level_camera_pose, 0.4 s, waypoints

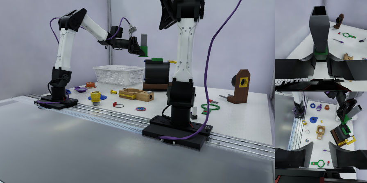R 118 -83 943, -75 48 45, 45 -12 88, 60. L 34 49 1221, 99 12 -8, -8 -1 -100, 32. Camera 284, 0 23 97, 100 0 0
R530479486425548545545488588060 L508512555599512492492499400032

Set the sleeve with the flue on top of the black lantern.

L509513556599511495494501400000
